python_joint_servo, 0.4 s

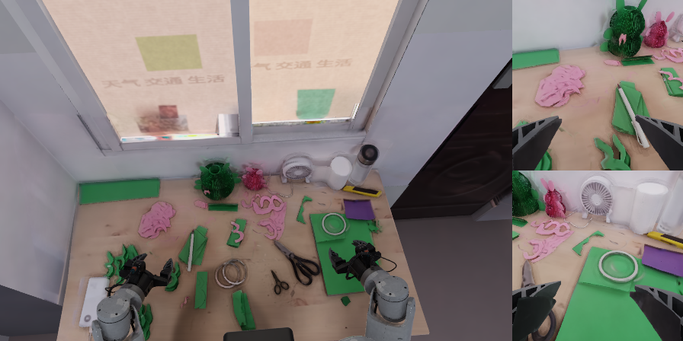R joints -118 -79 124 -133 -1 50 49, 354 -298 118, 77 25 -59, 28 -96 -4, 79. L joints 118 -77 -123 -132 0 50 -48, 357 304 119, 77 -23 -59, -27 -96 3, 79. Camera 20 5 1246, 50 -3 -87, -6 -100 0
right.servo_j([-2.060, -1.379, 2.168, -2.329, -0.011, 0.869, 0.861])
right.gripper.move(0.079)
left.servo_j([2.059, -1.345, -2.145, -2.309, 0.003, 0.867, -0.837])
left.gripper.move(0.079)

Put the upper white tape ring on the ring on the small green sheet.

right.servo_j([-2.061, -1.344, 2.079, -2.353, -0.039, 0.889, 0.864])
right.gripper.move(0.024)
